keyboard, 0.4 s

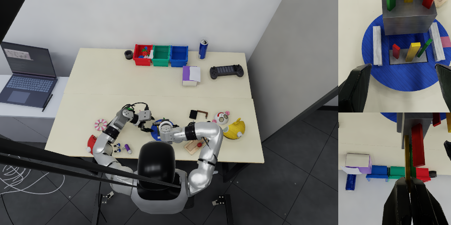R -35 893 424, -5 71 71, -100 1 -8, 4. L -107 955 430, 74 67 0, 0 0 -100, 64. Camera 1058, -2 88 47, 100 2 0

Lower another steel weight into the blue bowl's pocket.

R> f2 s1 x4 L> f1 s1
